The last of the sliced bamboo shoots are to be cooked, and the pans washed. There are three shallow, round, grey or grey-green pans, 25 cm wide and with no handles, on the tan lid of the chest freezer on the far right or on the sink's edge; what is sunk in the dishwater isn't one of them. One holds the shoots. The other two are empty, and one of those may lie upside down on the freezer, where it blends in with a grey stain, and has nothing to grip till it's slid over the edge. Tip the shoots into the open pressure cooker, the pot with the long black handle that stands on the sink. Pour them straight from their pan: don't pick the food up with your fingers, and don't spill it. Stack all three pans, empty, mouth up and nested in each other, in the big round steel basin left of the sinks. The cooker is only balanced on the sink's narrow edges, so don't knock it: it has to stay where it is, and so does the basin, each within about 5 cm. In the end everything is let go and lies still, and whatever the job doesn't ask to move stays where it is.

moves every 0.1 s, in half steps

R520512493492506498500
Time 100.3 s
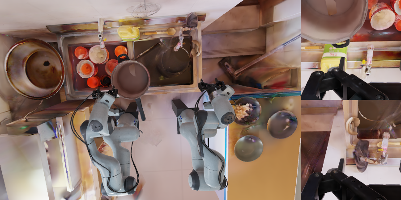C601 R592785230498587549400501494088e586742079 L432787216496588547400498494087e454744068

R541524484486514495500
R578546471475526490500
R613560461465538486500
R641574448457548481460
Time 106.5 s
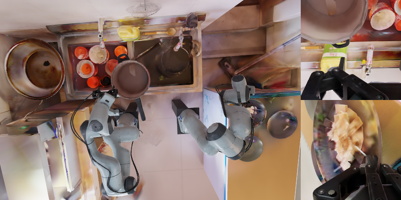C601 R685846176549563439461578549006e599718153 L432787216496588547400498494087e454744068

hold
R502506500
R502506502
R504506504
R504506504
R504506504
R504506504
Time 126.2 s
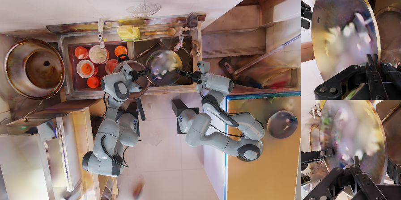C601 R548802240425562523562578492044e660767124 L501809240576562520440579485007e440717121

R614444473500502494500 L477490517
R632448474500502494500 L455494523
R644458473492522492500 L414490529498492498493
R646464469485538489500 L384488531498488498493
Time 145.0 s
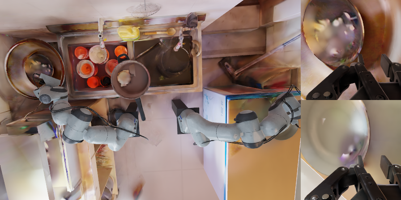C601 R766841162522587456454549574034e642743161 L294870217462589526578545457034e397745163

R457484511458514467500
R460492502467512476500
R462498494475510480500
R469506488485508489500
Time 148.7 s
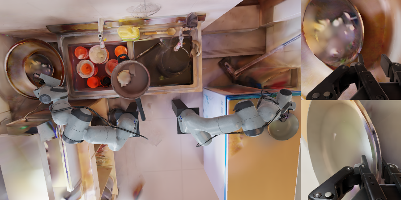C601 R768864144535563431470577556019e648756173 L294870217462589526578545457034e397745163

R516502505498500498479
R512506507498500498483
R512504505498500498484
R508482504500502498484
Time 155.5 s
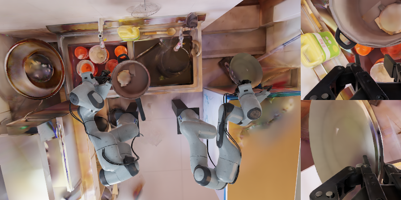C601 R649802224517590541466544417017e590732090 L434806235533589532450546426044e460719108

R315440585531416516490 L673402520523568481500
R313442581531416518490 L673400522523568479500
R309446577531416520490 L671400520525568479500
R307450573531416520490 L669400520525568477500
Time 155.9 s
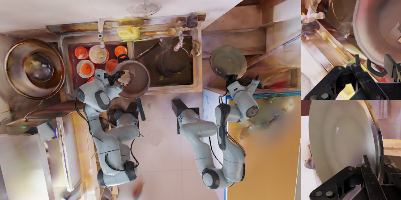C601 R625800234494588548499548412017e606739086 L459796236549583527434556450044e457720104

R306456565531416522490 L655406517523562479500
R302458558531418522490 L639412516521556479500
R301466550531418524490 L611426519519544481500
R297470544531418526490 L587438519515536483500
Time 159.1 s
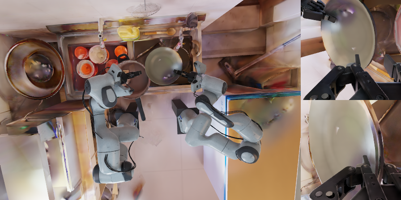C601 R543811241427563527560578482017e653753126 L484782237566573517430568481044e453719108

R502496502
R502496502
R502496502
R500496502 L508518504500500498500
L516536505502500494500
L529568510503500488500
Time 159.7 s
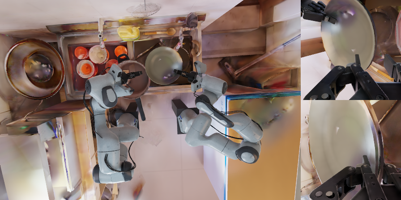C601 R543810241427563527560578482017e653753126 L486783237568571517431570480044e452718108

L537596514505500484500
L541608518507502484500
L541610520507502484500
L541592522507502490500
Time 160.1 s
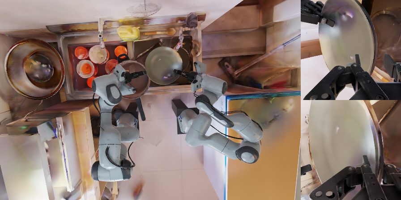C601 R543810241427563527560578482017e653753126 L492797237574564518439576480044e451718112

L541574524504502494500
L542560527
L546554529506502502500
L544550527506502504500
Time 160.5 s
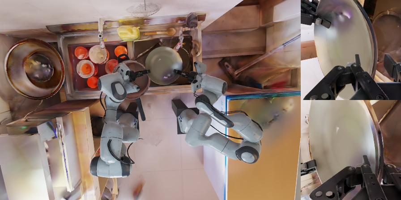C601 R543810241427563527560578482017e653753126 L499805239576562518441578480044e451716118

L543548525506502504500
L527536522506502504500
L513526519506504504500
L503516516506504502460
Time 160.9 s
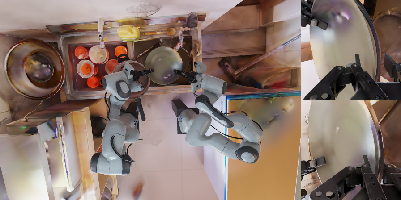C601 R543810241427563527560578482017e653753126 L504809240576563518441578480043e451716121

L501510516506502502460
L501508516506502502460
L501508516506502502468
L501508514504502502476
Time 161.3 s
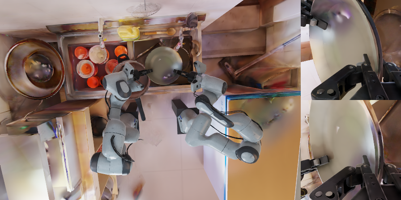C601 R543811241427563527561578482018e653753127 L504810241576563519440578481017e451716122

L499506512502502502483
L499504510502502502483
L500502508502502502483
L498502506
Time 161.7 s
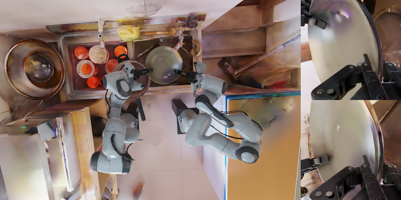C601 R543811241427563527561577482018e653753127 L504810242576563519440578482017e451716124

L498502504
L496502502
L496502500
L496502500
L496502500
L496502498
L496502498
L496502498
L496502498
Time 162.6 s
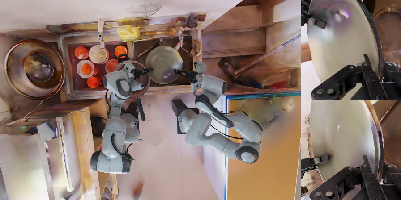C601 R543810241427563527561577482018e653753127 L504810242576563519440578483017e451716124

R500500496500500502527 L496502498
R500500498500500502527 L496500498
R500500498500500500527
R502510496500500496518 L502492496
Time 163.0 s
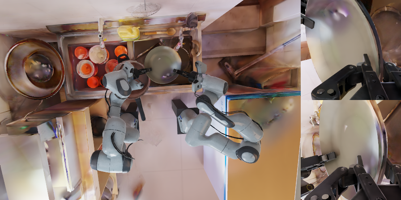C601 R543808241425560528558580482040e654755126 L502813243574564519438576481017e452716125

R521504489498500494509e503514480 L510484495
R539494482496500492500e505524458 L514476495
R566474476498500492500 L514476495
R588456471498500492500 L512476497
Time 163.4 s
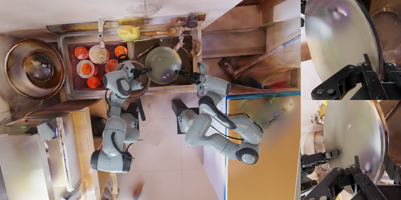C601 R547804239425560527557580482045e655760121 L503813242574565518438576482017e452716126

R618452477500500492500 L488476505
R637456480498500492500 L463478514
R642470476497500490540 L424468530501494490490
R638478474495496490540e496556440 L389454543501490484490
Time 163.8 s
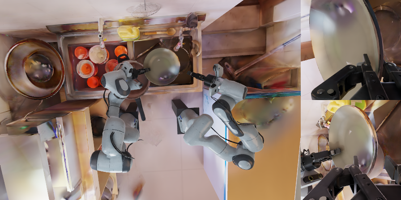C601 R566792238425558530556581482052e656771107 L498814243573566519437575483017e451716125

R610490473495496488540e496542462 L359428552503484476490
R586500477495494488532 L342406557504478470490
R551516485495494486523 L336394556506472468490
R527530492493494486513 L335392550506470470490
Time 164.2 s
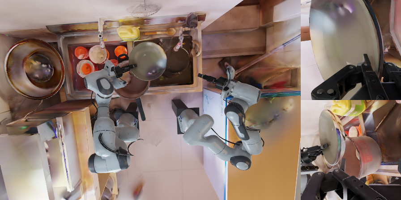C601 R578785235423556530554583483086e656779102 L474805250576558530446581478017e448716125

R512540495493496484500 L335396540506470474490
R506546496493496482500 L334402532505468476490
R506546498493496482500 L330410524503466482490
R506546498493496482500 L327418518501462486490
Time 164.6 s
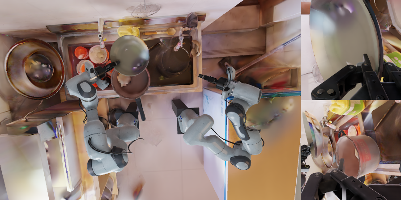C601 R579786234424558529555582483088e656779102 L448795254573552545455585473017e446716124

R506540500493498486500 L323430509496458492490
R504532504495498488500 L321438503494456496490
R504524504496500492500 L318452495490452499490
R504514504 L314462491488448505490
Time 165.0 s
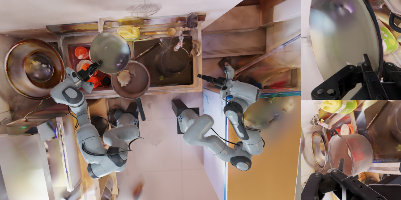C601 R579790234427562527560578482088e655776103 L424791254563554556459584465017e445716123

R504506502 L313480485483444509490
R504498502 L315490479481442511490
R504496502 L317504473479440511490
R502494500 L318514469477438511490
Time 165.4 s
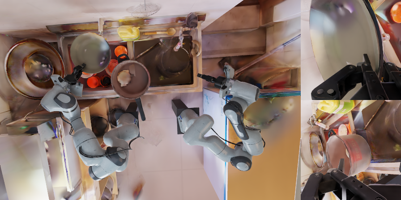C601 R579791234428564526561577482088e655774103 L393793249538566565464575444017e446716122

R500496500 L320528465475436511490
R498496500 L320542465473436508490
R496496500 L322556465474434506490
R496496500 L322564465474434506490
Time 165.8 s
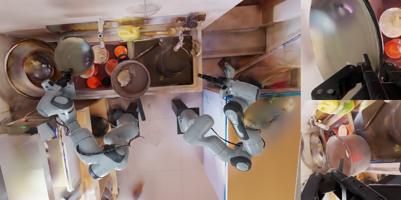C601 R580791234428564527561577481088e655775103 L369801241514577563479564426017e444716126

R496496500 L322570467476434505490
R496496500 L320574469478434503490
R496498498 L317576471482432501490
R496498498 L315580471484432501490
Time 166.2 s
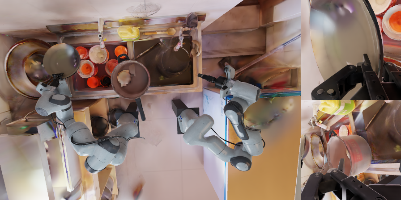C601 R580790234427563527561577482088e655775102 L346815233495584554504554416017e438717136

R496500498 L313584473488432501490
R496502498 L313586475492432502490
R496502498 L311588479500430502490
R496502498 L309590483504430502490
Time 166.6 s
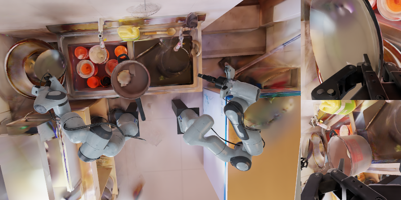C601 R580790234427563527560578482088e655776102 L324830227481587546532550419017e428722151

L309590485510430505490
L306592486513430509490
L318584491517434513490
L330578496517440515490
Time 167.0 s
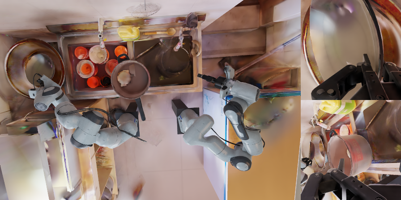C601 R579791234427563527560578482088e655776102 L302845224466584542556554437017e416732164

L358560500515454515490
L382542499511464515490
L414518499507478514490
L438498498503488512490
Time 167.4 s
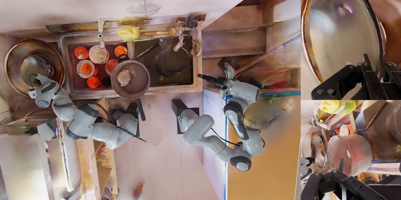C601 R579791234427563527560578482088e655776102 L290854224457581540564559451017e407742171

L454486497501494512490
L464480496501496510490
L468482492499496510490
L473486490499496510490
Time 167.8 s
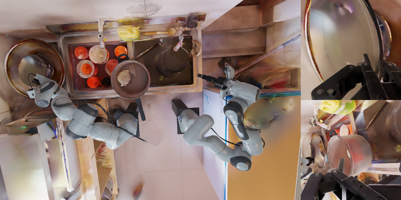C601 R579791234427563527560578482088e655776102 L287853224455579541564561452017e406743171

L477490491498496508490
L484496493
L492500498
L498504500
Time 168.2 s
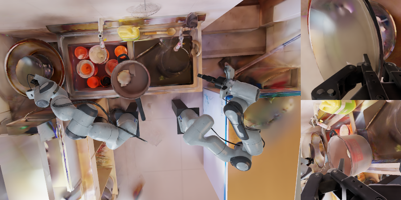C601 R579791234427563527560578482088e655776102 L285852223452578539563562453017e405743171

L500504502
hold
hold
hold
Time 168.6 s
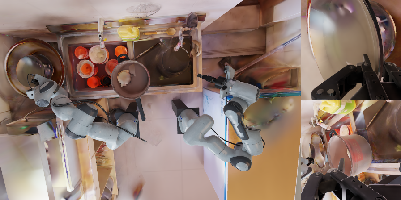C601 R580791234427563527560578482088e655776102 L285852223452578539563562452017e404744171

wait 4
L496518504
L489538509500496500490
L477570519498492502490
L464600526498490502490
L454626533498488504490
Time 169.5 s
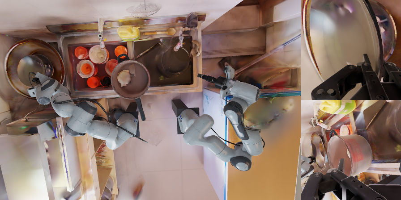C601 R580791234427563527560578482088e655776102 L283860226451579537564562454017e402750174

L444642537498486504490
L444634533498486504490
L448620529500486504490
L457596521502488504490
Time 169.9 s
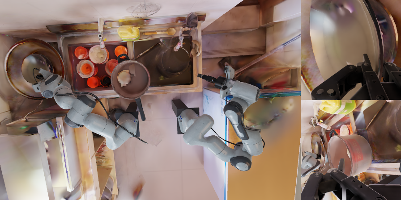C601 R580791234427563527560578482088e655776102 L278879230449580533565561454017e395766181

L465576516502490504490
L473560510504492504490
L480554505504492502490
L486540501500494496514
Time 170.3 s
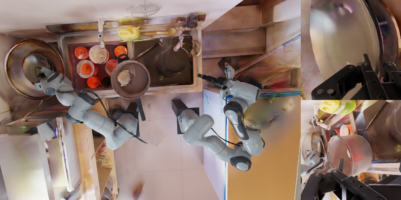C601 R580791234427563527560578482088e655776102 L276888232447579532566561456017e393776183

L488528499494496492500
L492524498485496477510
L504534498476498465500
L516552493467498452504
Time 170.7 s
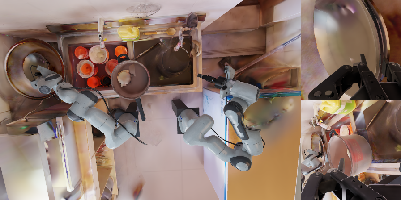C601 R580791234427563527560578482088e655776102 L272886233454584528570554453028e395778186

L521568483461496448508
L519576477459496447513
L516584471457496449507
L524594459461494454508
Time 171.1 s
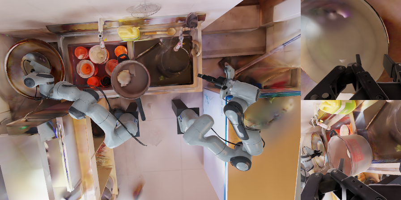C601 R580791234427563527560578482088e655776102 L273885236474595515579530446042e394784187

L527604454464494460500
L533602448472494470500
L539594448479496479500
L547566449483496485500
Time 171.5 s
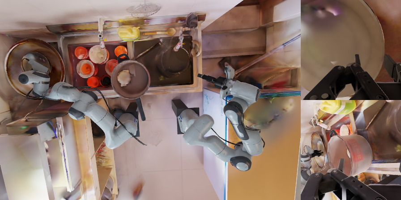C601 R580791234427563527560578482088e655776102 L273889234483598508581519445044e390792184

L555538449485494487500
L561498446490494493500
L572468442496494500500
L586438433502496504500
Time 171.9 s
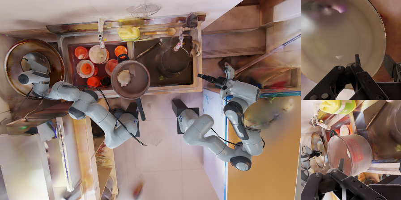C601 R580791234427563527560578482088e655776102 L272881234477597509580524446044e394785186

L605422426506496506500
L617426419508496504540
L625440415508496502540
L621468419504498496540
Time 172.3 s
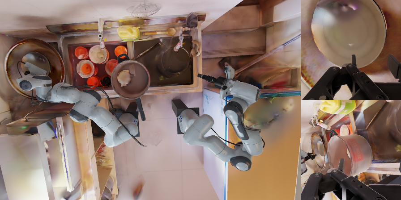C601 R580791234427563527560578482088e655776102 L276861231465592516577538449059e404764188

L613490425502498494532
L594520435499500490524
L577540445495500488515
L563552454493500488507
